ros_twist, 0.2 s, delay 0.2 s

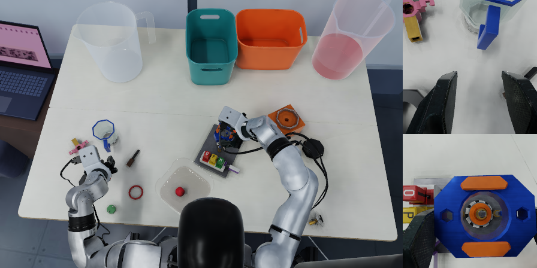R 384 -49 113, 23 54 -81, 92 -40 0, 72. L 283 322 80, 68 16 -72, 38 -91 15, 37. Camera -16 21 990, 41 1 -91, 5 -100 1

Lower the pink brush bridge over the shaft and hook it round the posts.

right_twist: {linear: {x: 0.000, y: 0.000, z: 0.000}, angular: {x: 0.00, y: 0.00, z: 0.00}}
right_gripper: {position: 0.056}
left_twist: {linear: {x: 0.014, y: 0.061, z: -0.026}, angular: {x: 0.04, y: 0.14, z: 0.26}}
left_gripper: {position: 0.039}
